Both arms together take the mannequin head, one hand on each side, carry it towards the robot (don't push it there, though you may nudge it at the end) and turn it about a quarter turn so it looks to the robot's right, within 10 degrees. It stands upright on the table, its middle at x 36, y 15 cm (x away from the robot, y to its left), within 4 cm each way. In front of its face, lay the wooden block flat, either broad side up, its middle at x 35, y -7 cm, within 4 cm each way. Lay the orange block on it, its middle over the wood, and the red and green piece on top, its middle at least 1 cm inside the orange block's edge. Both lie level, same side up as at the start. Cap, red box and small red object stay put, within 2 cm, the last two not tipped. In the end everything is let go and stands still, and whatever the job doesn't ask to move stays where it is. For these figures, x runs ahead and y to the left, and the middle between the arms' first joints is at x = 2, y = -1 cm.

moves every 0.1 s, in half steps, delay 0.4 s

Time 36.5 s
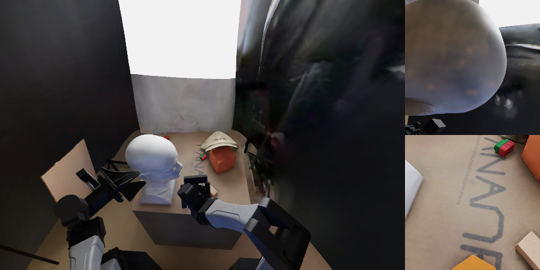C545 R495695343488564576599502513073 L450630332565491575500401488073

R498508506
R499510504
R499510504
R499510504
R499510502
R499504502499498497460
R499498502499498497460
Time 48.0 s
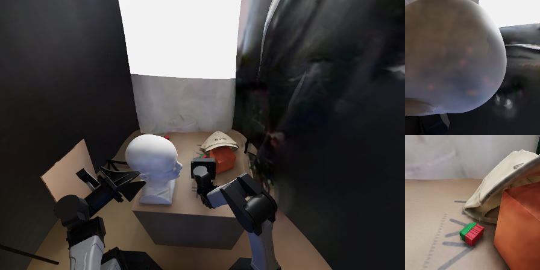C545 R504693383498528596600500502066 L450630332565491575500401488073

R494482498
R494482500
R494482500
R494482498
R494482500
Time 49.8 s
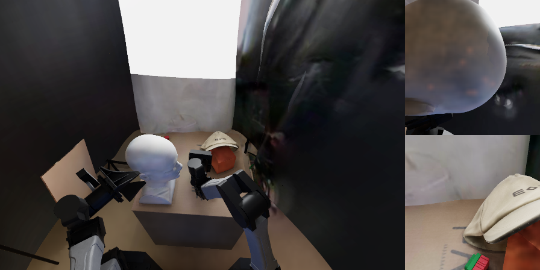C545 R501687393509520597599504489058 L450630332565491575500401488073

R521536526494506498500
R516534522494504498500
R510532520494502498500
R508528515494500498500
R504518508
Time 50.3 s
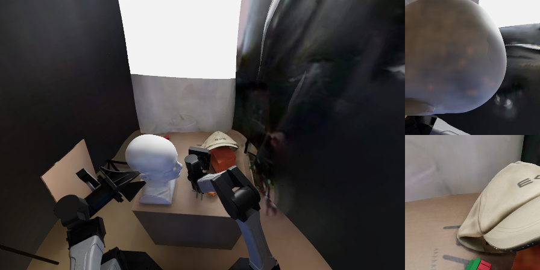C545 R502693400517524596598502482058 L450630332565491575500401488073

R499508502496498501500
R498510499
R500510500
R500510500
R500510500
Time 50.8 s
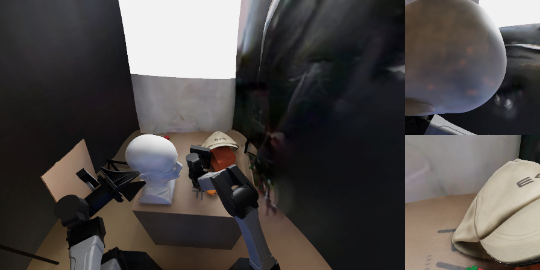C545 R504695402519523595598502480058 L450630332565491575500401488073

R500510500
R500510500
R500510500
R502506501
R501504503
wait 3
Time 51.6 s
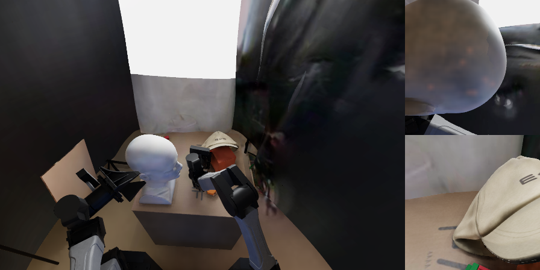C545 R503696402518525595598501481058 L450630332565491575500401488073

R501500503502500501460
R501500503502500501460
R501500503500500500460
R499500502500500500475
R499500502500500500476
R499500502500500500476
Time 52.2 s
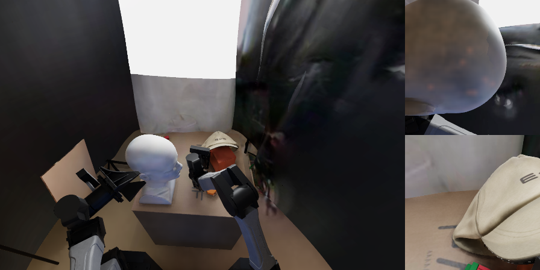C545 R503696402518525595598501481035 L450630332565491575500401488073

R500502500500500500476
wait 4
R497486484
R493472468
R494464441500490500490
R498454420502482501490
R492454426504480501490
R484444432507476504490
R481438433510474503490
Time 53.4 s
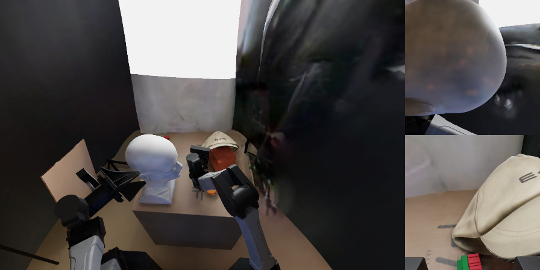C545 R504696401518526595598500481024 L450630332565491575500401488073

R487438429508474502490
R490422419508478502490
R495410412508484502490
R502408396506490500490
R509416385503494499490
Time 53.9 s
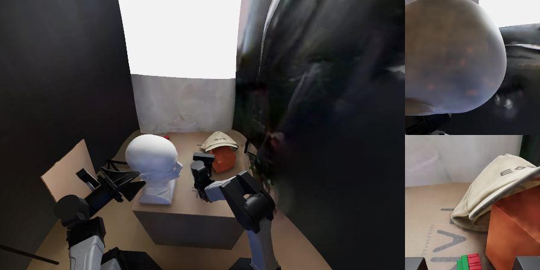C545 R506691386508529595600500492024 L450630332565491575500401488073

R519454387
R530488392496504492490
R534514400492506491490
R535532402492508491490
R535534404494508494490
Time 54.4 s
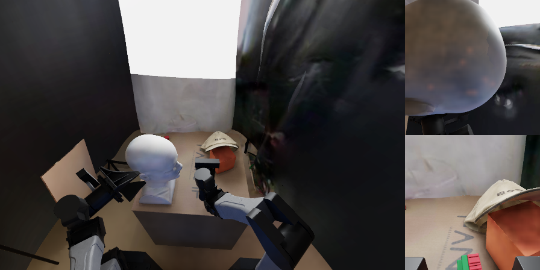C545 R505672368497523597600504502024 L450630332565491575500401488073

R533532410497508495490
R529526436499508496490
R527524448501510498490
R525522455501510498490
R523522455503506499490
